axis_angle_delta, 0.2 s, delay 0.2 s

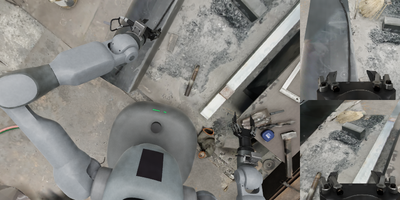R 309 -387 153, 77 7 -64, 8 -100 0, 73. L 612 148 179, 53 -17 -83, -31 -95 0, 67. Camera 410 41 1101, -16 4 -99, 25 -96 -8

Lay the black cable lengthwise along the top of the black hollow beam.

done
